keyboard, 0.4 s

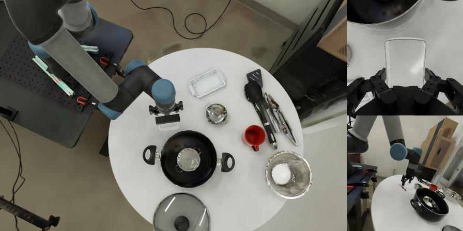R -34 1068 266, 0 100 0, -99 0 -14, 76. Camera 1179, 0 97 23, 100 0 0

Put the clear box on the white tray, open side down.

> d84 r14 w71 e4 x40
